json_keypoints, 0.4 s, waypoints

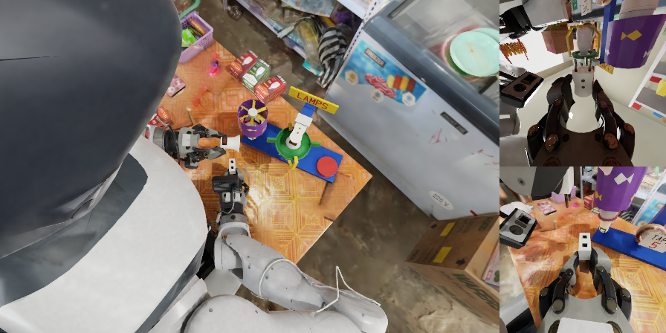R 246 8 127, 65 72 -25, 74 -67 0, 20. L 265 58 242, 70 -71 -10, 72 70 3, 33. Camera 128 -177 925, 20 19 -96, 71 -71 1
{"right": {"points": [168.3, -78.8, 156.5, 231.1, 21.1, 126.9, 260.9, -5.6, 127.0]}, "left": {"points": [181.6, 142.8, 254.5, 284.0, 75.9, 243.1, 246.4, 39.2, 241.3]}}

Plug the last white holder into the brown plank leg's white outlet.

{"right": {"points": [166.0, -82.9, 147.7, 239.3, 10.9, 129.5, 253.9, -2.7, 129.2]}, "left": {"points": [175.5, 112.0, 240.5, 267.5, 34.7, 232.1, 253.3, 20.6, 231.3]}}
